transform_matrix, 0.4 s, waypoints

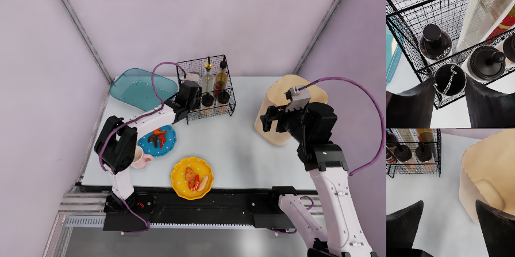R 271 -269 284, 91 21 -35, 22 -98 0, 85. L 452 33 162, 85 -20 -48, -21 -98 2, 40. Camera -124 8 849, 51 3 -86, 1 -100 -3
right matrix: 0.343 0.219 0.913 0.271 0.075 -0.976 0.206 -0.269 0.936 -0.002 -0.351 0.284; gripper: 0.085
left matrix: 0.473 -0.214 0.855 0.452 -0.088 -0.977 -0.196 0.033 0.877 0.018 -0.480 0.162; gripper: 0.040

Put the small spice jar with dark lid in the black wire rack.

right matrix: 0.344 0.219 0.913 0.271 0.075 -0.976 0.206 -0.268 0.936 -0.003 -0.352 0.284
left matrix: 0.501 -0.222 0.836 0.448 -0.122 -0.975 -0.186 0.032 0.857 -0.009 -0.516 0.124; gripper: 0.000
